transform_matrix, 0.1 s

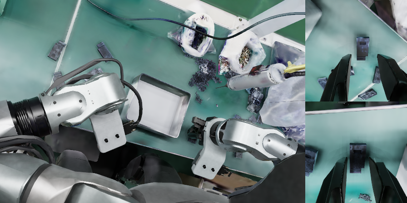R 162 -94 15, -2 1 -100, 7 100 0, 25. L 145 158 44, -4 -1 -100, -62 78 2, 33. Camera 72 229 689, 18 -28 -94, 28 -90 32
right matrix: -0.998 0.066 -0.016 0.162 0.066 0.998 0.006 -0.094 0.017 0.005 -1.000 0.015; gripper: 0.025
left matrix: -0.784 -0.619 -0.037 0.145 -0.619 0.785 -0.008 0.158 0.034 0.017 -0.999 0.044; gripper: 0.033

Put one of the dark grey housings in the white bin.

right matrix: -0.998 0.066 -0.016 0.163 0.066 0.998 0.003 -0.095 0.016 0.002 -1.000 0.014; gripper: 0.012
left matrix: -0.785 -0.620 -0.016 0.148 -0.620 0.785 -0.006 0.158 0.016 0.005 -1.000 0.044; gripper: 0.032
